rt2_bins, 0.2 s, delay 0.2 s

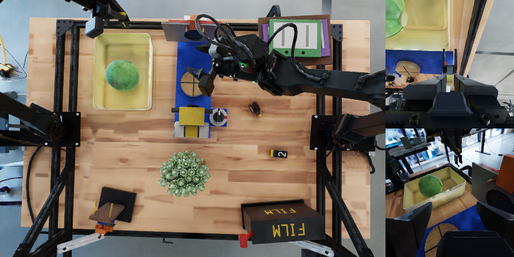R 200 4 158, 31 86 -40, 90 -41 -18, 66. L 319 210 167, -3 -59 -81, 100 0 -4, 8. Camera -14 -5 737, 3 2 -100, 2 -100 -2

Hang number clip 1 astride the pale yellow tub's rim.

0 128 128 128 128 128 128 43 128 131 125 128 127 128 255
